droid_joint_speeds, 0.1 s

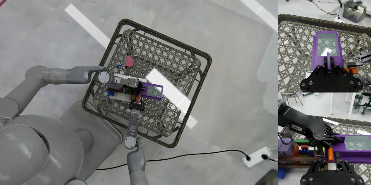R joints 72 60 -119 -108 71 -22 -22, 482 -115 143, 79 55 -27, 57 -82 -1, 25. L joints -45 18 58 -83 -41 36 -10, 540 -96 151, 49 -72 -50, -82 -57 1, 6. Camera 414 -191 1491, 7 7 -99, 71 -70 0

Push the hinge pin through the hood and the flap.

[0.00, -0.04, 0.01, 0.05, 0.03, 0.00, 0.01, 0.64, 0.00, 0.00, 0.00, 0.00, 0.00, 0.00, 0.00, 1.00]
